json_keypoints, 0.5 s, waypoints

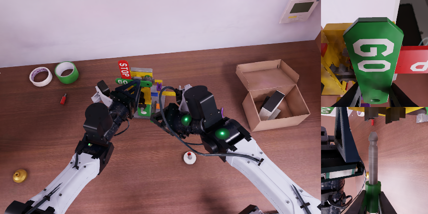R 306 1 266, 42 75 -52, -12 -52 -84, 13. L 414 47 287, 83 -56 -3, 1 -4 100, 28. Camera -1 1 919, 47 -3 -88, -9 -100 -2
{"right": {"points": [255.8, -88.4, 328.7, 307.8, 9.7, 280.3, 303.8, -7.6, 252.3]}, "left": {"points": [315.2, 114.5, 290.6, 414.5, 45.9, 310.9, 413.9, 47.7, 263.1]}}

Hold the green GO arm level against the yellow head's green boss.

{"right": {"points": [284.0, -75.4, 345.7, 333.3, 22.1, 295.0, 331.3, 12.1, 277.8]}, "left": {"points": [313.3, 116.1, 289.0, 412.8, 48.7, 295.2, 412.6, 49.4, 275.2]}}
